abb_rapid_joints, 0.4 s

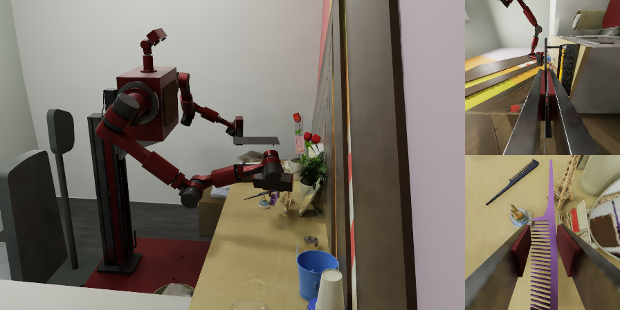R joints 142 -91 -82 -59 30 106 -77, 569 -161 95, 7 58 -81, 99 -13 -1, 30. L joints -82 -43 97 -67 41 -95 28, 362 503 138, 14 -99 -1, -1 1 -100, 2. Camera 564 -1837 882, -10 93 -34, 99 10 0
T_ROB_R: MoveAbsJ [142.3,-91.0,-82.4,-58.6,30.2,106.2,-76.6], vmax, fine, tool0;
T_ROB_R: g_MoveTo 29.5;
T_ROB_L: MoveAbsJ [-81.8,-43.0,96.7,-66.6,40.7,-95.5,28.3], vmax, fine, tool0;
T_ROB_L: g_MoveTo 2.1;

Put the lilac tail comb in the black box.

T_ROB_R: MoveAbsJ [142.5,-92.9,-80.9,-68.0,27.8,110.3,-65.7], vmax, fine, tool0;
T_ROB_R: g_MoveTo 15.7;
T_ROB_L: g_MoveTo 0.0;
